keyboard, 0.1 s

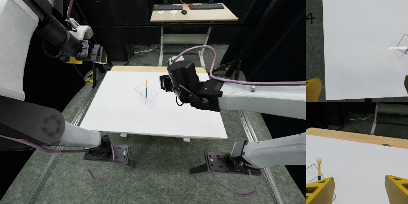R 67 340 384, -18 38 91, 98 0 19, 56. L -260 249 390, 5 89 46, 100 -1 -9, 94. Camera 563, -3 81 58, 100 4 0

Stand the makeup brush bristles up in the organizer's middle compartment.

esc
